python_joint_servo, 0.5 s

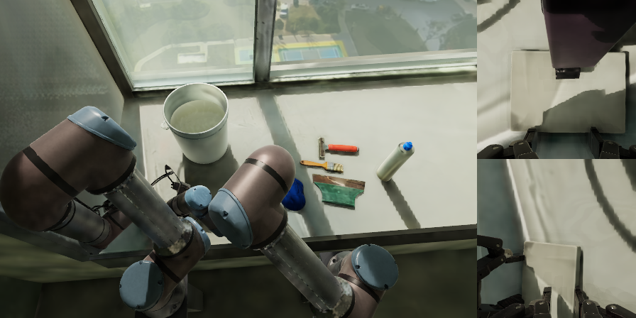R joints 138 -41 112 -195 -73 -114, 290 340 22, 12 60 -79, -17 -78 -61, 28. L joints -45 -112 -150 -8 90 -30, 315 427 13, 0 0 -100, -97 25 0, 61. Camera -93 43 1121, 48 -2 -88, -7 -100 -2
right.servo_j([2.413, -0.709, 1.949, -3.397, -1.266, -1.986])
right.gripper.move(0.028)
left.servo_j([-0.792, -1.949, -2.626, -0.143, 1.567, -0.529])
left.gripper.move(0.061)

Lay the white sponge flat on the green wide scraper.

right.servo_j([2.415, -0.771, 1.959, -3.351, -1.265, -1.987])
left.servo_j([-0.793, -1.836, -2.620, -0.265, 1.565, -0.530])
left.gripper.move(0.060)
